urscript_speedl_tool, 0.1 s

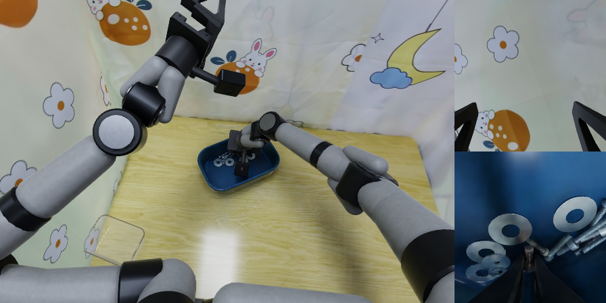R 47 811 520, -9 96 28, -99 -13 11, 10. L -27 283 449, 46 -8 88, -32 91 25, 89. Camera 830, 0 84 54, 100 0 0

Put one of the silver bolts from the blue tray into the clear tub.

speedl(in_tool([0.001, -0.026, -0.018, 0.00, 0.00, 0.00]), a=5) # right
rq_move(255) # right
speedl(in_tool([0.000, 0.000, 0.000, 0.00, 0.00, 0.00]), a=5) # left
rq_move(3) # left
